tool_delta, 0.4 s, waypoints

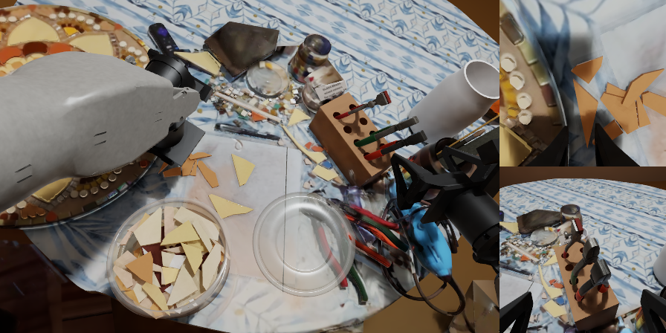R 356 447 248, -23 38 90, 97 4 23, 89. L -20 599 295, 3 99 10, 87 2 -49, 22. Camera 629, 18 89 42, 98 -20 0

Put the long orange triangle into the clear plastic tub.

R500500500500500500499 L499505522499501500501
